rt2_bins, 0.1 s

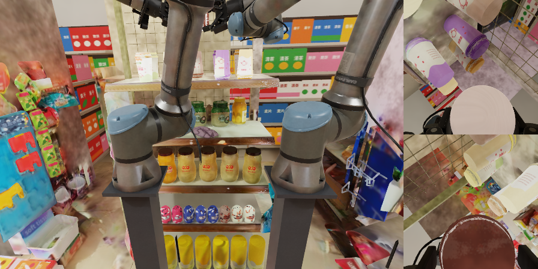R 412 48 242, 23 94 -23, -62 -4 -78, 88. L 409 120 241, 40 -83 -38, 74 5 67, 61. Camera -565 2 112, 93 6 -36, 5 -100 -3

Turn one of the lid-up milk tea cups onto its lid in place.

0 128 123 128 128 129 128 0 128 130 128 128 128 128 194
